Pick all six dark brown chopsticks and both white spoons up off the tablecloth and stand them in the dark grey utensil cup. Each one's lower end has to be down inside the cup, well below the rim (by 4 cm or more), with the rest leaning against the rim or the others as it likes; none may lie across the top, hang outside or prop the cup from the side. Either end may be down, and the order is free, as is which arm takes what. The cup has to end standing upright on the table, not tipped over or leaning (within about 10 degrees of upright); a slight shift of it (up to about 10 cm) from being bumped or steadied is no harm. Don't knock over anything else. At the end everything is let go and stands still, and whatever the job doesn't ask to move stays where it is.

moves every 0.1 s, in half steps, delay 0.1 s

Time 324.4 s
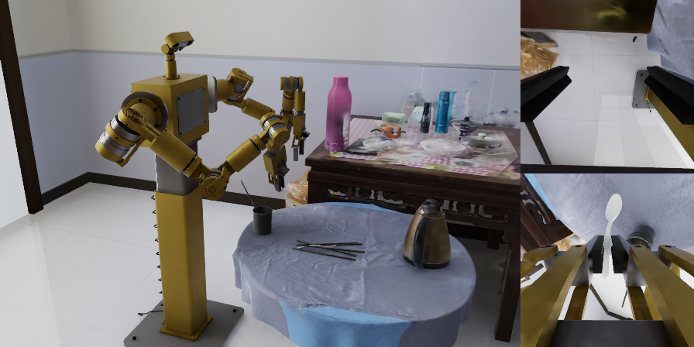C520 R516677692508583555429544445009e462644623 L547688808500600500467500406092e533642851

R424492555520526550491
R436496546513522542491
R455496533508514529491
R470496522507508519491
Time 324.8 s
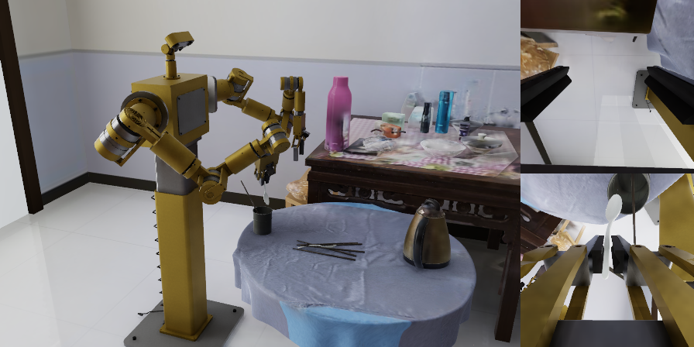C520 R502676702492576564410523462009e459646630 L547688808500600500467500406092e533642851

R487498511503504509491
R497500503
hold
hold
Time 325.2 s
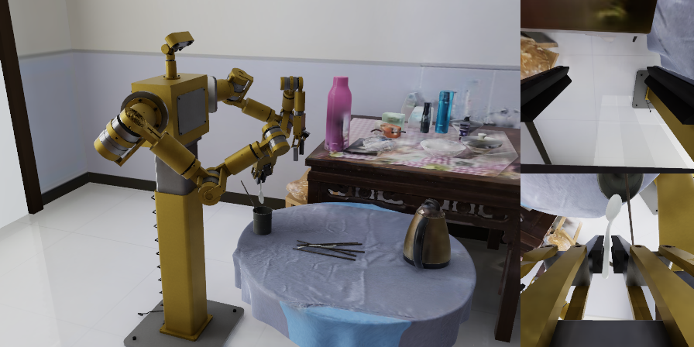C520 R500676703490575566409519464009e458648631 L547688808500600500467500406092e533642851

hold
R502512499
R504524499
R503544497
R506558494
R505568492
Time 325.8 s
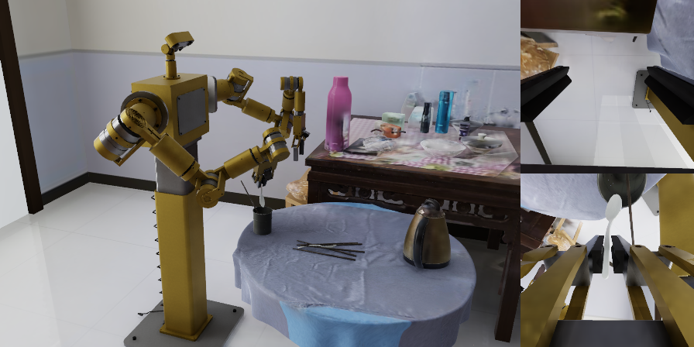C520 R501683703490574566409520464009e456651630 L547688808500600500467500406092e533642851

R505570492
R505568490e486522478
R505564492e488518479
R504550492
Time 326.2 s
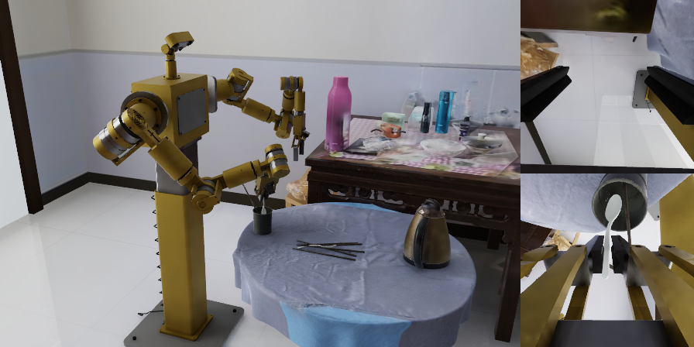C520 R503698702491575566409520464009e453655627 L547688808500600500467500406092e533642851

R500532494
R501516496498500501515
R499506498498500501515
R501502502500500500513
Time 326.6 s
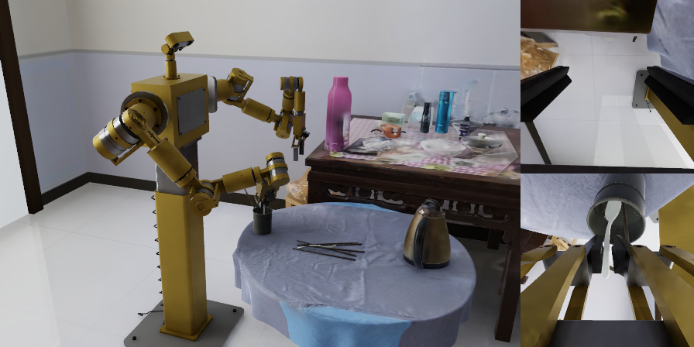C520 R503702701490575566409519464021e452656626 L547688808500600500467500406092e533642851

hold
hold
hold
hold
